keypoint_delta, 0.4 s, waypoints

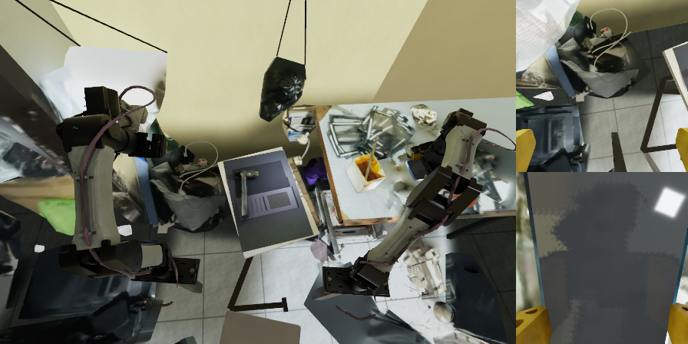R 584 787 456, 11 99 3, 21 1 -98, 72. L -309 620 421, 2 88 47, 100 1 -6, 94. Camera 804, 2 88 48, 100 -2 0

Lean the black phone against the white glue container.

R425424373485447565466496657 L500500500
